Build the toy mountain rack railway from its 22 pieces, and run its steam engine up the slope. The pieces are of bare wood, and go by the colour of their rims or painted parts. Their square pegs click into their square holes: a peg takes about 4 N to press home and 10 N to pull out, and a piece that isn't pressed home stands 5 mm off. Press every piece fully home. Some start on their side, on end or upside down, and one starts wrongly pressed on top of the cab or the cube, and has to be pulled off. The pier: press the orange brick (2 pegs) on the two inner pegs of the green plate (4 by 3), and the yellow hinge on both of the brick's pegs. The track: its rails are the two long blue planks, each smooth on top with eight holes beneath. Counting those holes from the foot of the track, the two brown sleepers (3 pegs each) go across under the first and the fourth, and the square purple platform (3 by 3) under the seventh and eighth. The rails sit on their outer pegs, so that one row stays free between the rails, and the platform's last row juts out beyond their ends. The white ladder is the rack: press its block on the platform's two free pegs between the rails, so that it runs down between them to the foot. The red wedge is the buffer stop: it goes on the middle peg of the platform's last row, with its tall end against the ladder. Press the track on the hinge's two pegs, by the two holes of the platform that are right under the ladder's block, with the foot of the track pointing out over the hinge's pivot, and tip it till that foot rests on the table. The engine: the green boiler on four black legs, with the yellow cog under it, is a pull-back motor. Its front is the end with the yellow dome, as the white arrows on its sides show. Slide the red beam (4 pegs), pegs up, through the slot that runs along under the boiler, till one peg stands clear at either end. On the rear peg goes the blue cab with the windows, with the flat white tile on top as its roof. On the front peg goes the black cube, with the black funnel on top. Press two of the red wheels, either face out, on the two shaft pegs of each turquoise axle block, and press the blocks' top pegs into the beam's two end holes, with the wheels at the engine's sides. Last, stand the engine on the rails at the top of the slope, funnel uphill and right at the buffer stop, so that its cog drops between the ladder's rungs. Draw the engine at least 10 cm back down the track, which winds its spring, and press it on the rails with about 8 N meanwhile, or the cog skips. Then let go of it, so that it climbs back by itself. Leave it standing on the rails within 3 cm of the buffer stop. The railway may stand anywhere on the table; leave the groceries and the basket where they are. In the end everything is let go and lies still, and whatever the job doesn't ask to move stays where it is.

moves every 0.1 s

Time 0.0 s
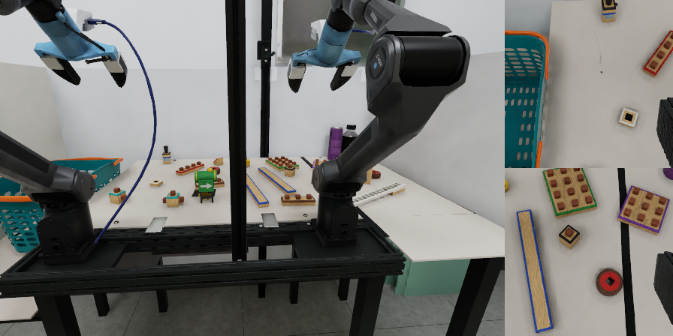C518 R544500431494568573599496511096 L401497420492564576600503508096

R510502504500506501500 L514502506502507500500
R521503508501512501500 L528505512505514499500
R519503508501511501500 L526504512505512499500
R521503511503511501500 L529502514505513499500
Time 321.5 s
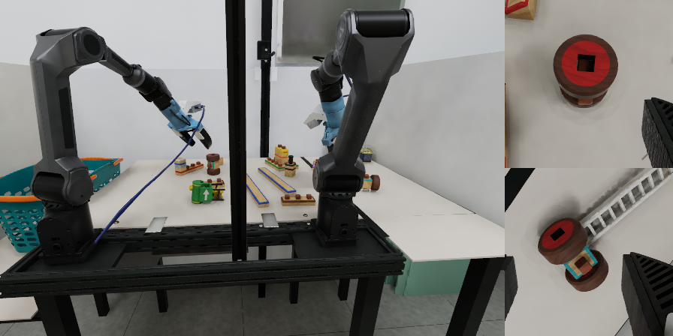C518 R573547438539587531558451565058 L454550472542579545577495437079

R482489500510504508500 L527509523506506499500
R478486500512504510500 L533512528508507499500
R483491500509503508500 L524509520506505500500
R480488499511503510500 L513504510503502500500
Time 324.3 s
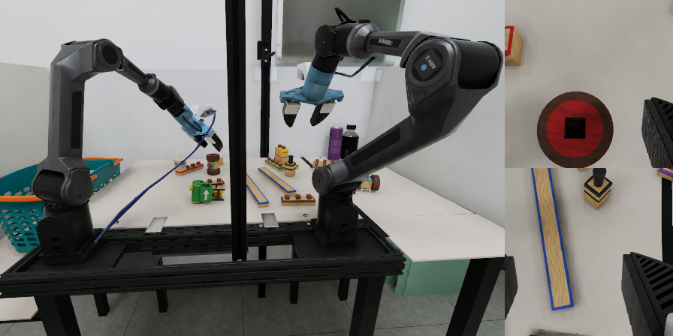C518 R537524432489577563599500517058 L463554480546575548573499432079

R497492504503500502500
R498493504
R498494503
R498496503
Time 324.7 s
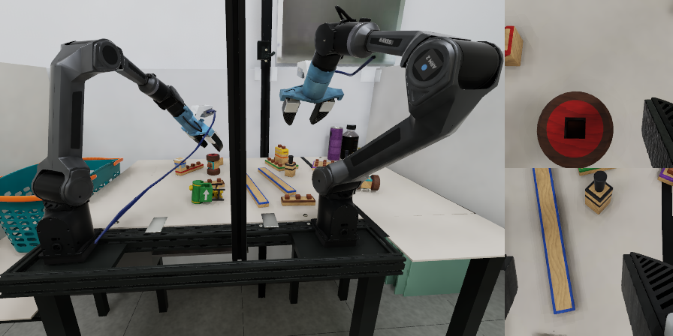C518 R536523432488576564599501517058 L463554480546575548573499432079

R498497502
hold
hold
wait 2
L500507500
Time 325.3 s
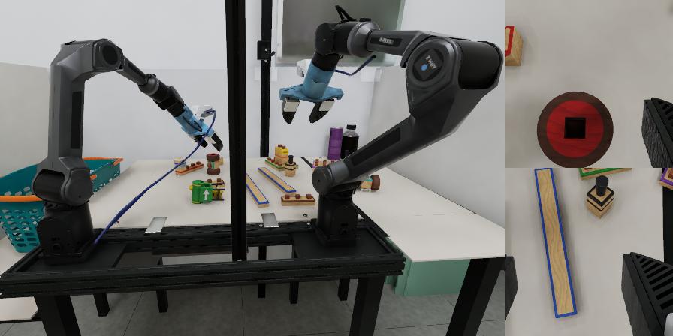C518 R536522433487575565598501517058 L463554480546575548573499432079

L501513500
L501517500501500500500
L501518498
L501515498
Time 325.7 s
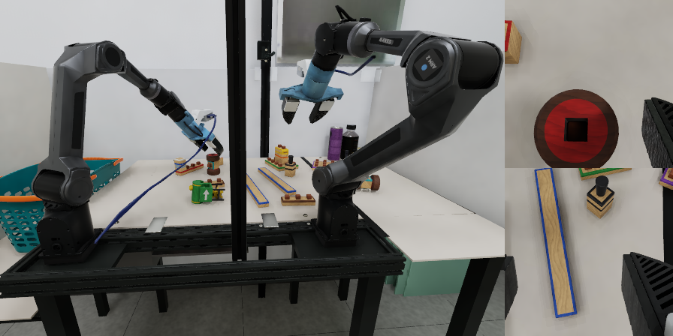C518 R536522433487575565598501517058 L463558480545574549574500432079

L500513498
L500511498
L500512497
L500512497
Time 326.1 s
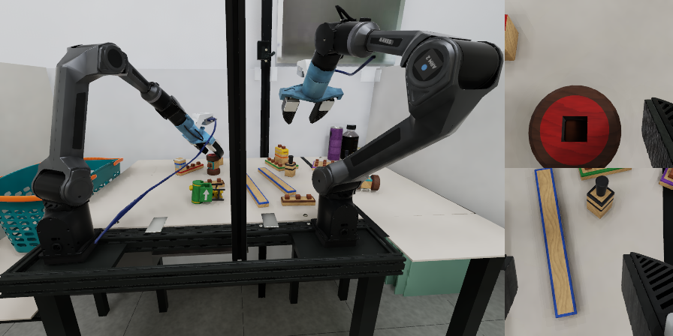C518 R536522433487575565598501517058 L464561480546574549574500432079

L500510497
L500506497
L500504497
L500503497
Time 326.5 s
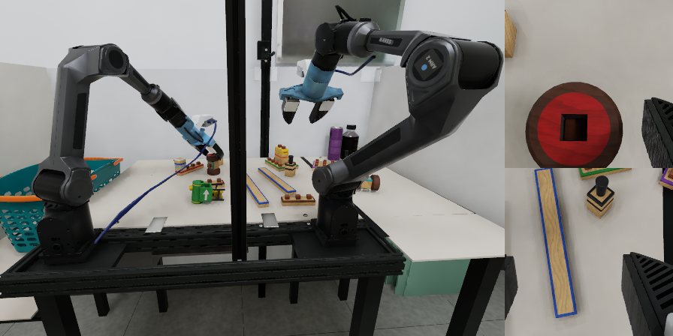C518 R536522433487575565598501517058 L464562481546574549574500432079

L500503497
L500503497
L500503497
L500502498
hold
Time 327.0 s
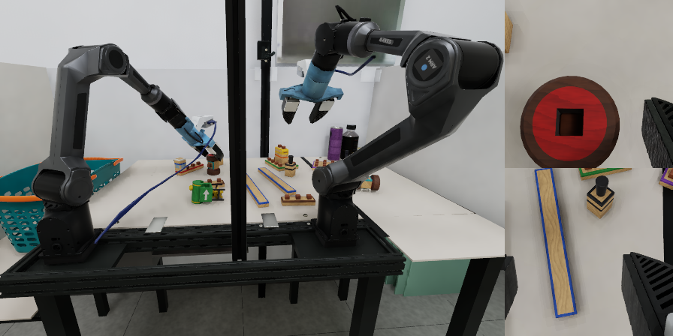C518 R536522433487575565598501517058 L464563480546574549573500432079

hold
hold
L500500500500500500460
L500500500500500500460
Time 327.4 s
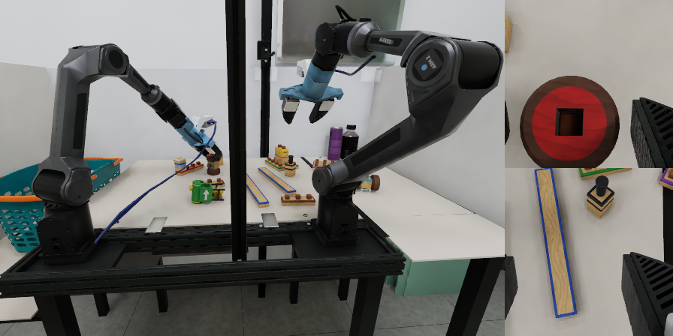C518 R536522433487575565598501517058 L464563480546574549573499432058

L500500500500500500460
L500500500500500500460
L500500500500500500460
L500500500500500500460
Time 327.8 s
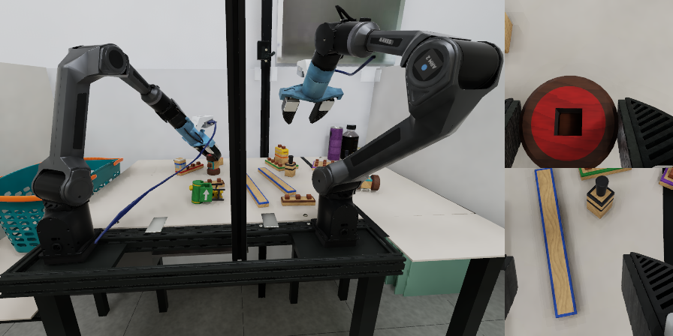C518 R536522433487575565598501517058 L464563480546574549573499432051

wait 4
L502492500499498497490
L503485500498495495490
L505485500494491491490
L507486500491487488490
L508486501490486486490
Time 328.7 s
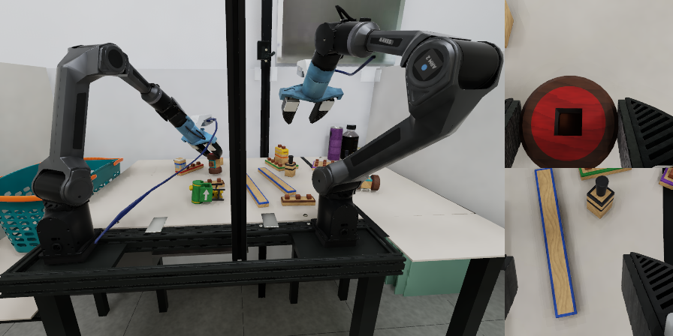C518 R536522433487575565598501517058 L464562480546574549579490440051

L509487501489485486490
L510488502489486486490
L511488502489485485490
L511491501488486486490
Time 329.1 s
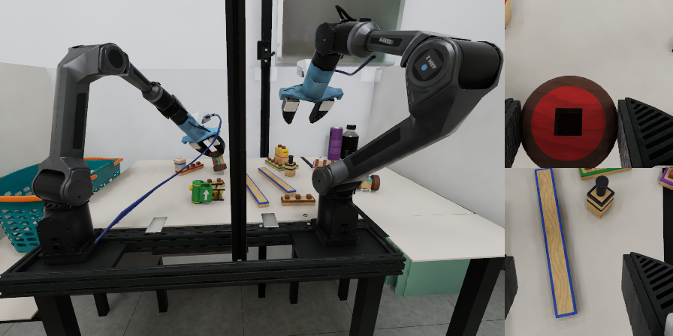C518 R536522433487575565598501517058 L467559480549573548586470459051

L512493501487486485490
L514494500487486485490
L515494501487486485490
L515494501486486485490
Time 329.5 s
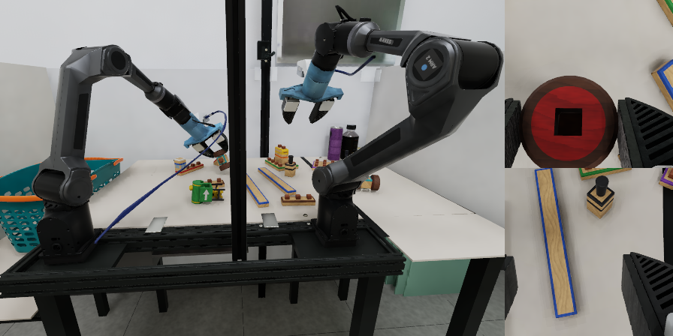C518 R536522433487575565598501517058 L471559480551572546586453479051

L515494501486486485490
L516494501486486486490
L517494500486486486490
L517495500486486486490
